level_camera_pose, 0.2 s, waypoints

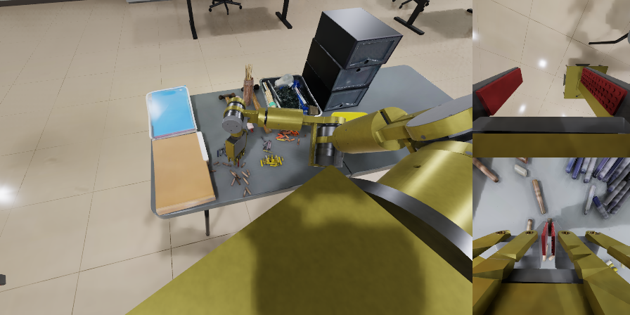R 1 797 530, 0 100 1, 59 0 81, 6. L -596 572 18, 1 100 -1, 82 0 58, 83. Base. Head -35 54. Camera 824, 0 81 58, 100 0 0
R500699382500600501559500581006 L351643254501600499582500558083 B500500500 E500500

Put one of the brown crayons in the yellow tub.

R500699382500600500559500581000 E501500
